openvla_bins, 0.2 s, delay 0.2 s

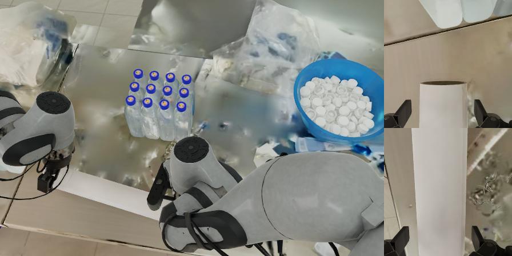R -5 247 951, -2 59 81, 29 -77 57, 90. L -393 144 1012, -28 57 77, 30 -72 63, 90. Camera 985, 0 -49 -87

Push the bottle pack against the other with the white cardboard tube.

128 130 130 128 128 128 255 127 129 129 128 128 128 255
